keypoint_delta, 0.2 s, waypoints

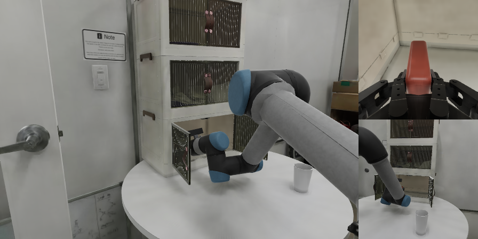R -1 389 1029, -56 42 71, 79 0 62, 33. Camera 471, 0 21 98, 100 1 0

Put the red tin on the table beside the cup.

R503475497521487524470487484
